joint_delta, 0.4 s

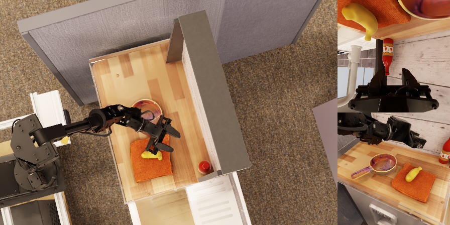R joints 16 10 42 -101 47 136, 352 -11 103, 70 -56 -43, 61 79 -4, 29. Camera 316 -136 1488, 3 14 -99, 97 -24 0

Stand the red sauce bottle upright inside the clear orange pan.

R453592486344614646499
